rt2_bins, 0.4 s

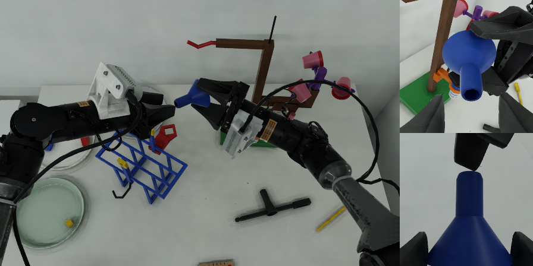R 393 -1 353, 44 89 13, 1 -15 99, 57. L 354 73 375, 44 -82 -38, -79 -55 27, 36. Camera -12 5 912, 50 0 -87, 0 -100 0

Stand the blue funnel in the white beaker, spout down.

0 128 128 128 128 128 128 121 128 128 129 128 128 128 152
